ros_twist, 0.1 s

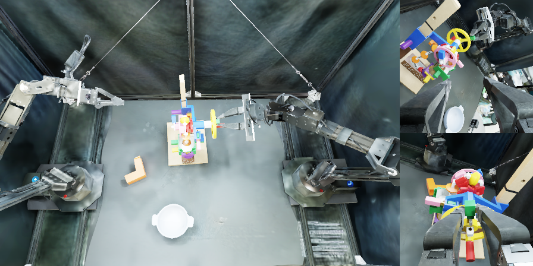R 142 -94 299, 2 97 -25, 94 6 32, 13. L 147 211 420, 10 -91 -41, -55 -40 74, 42. Camera -251 -6 1043, 43 -2 -90, -2 -100 2

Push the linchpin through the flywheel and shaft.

right_twist: {linear: {x: -0.005, y: 0.002, z: -0.013}, angular: {x: 0.15, y: 0.03, z: 0.07}}
right_gripper: {position: 0.000}
left_twist: {linear: {x: 0.000, y: 0.000, z: 0.000}, angular: {x: 0.00, y: 0.00, z: 0.00}}
left_gripper: {position: 0.043}
